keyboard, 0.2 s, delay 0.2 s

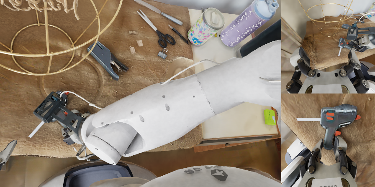R 10 701 135, -35 91 23, 54 0 84, 33. L -161 565 88, 18 27 95, 98 -1 -19, 126. Camera 719, 28 90 33, 95 -30 0

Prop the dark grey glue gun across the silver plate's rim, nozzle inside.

R> d2 r23 w1 x33
